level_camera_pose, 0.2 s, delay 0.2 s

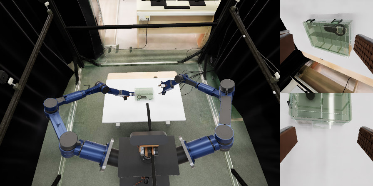R 184 1266 750, -55 83 13, -2 -17 99, 75. L -71 1196 647, 58 78 26, -82 55 18, 75. Camera 1370, 0 87 49, 100 0 0
R546817437445583513498483599075 L482799412558578526418555518075

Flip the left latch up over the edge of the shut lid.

done
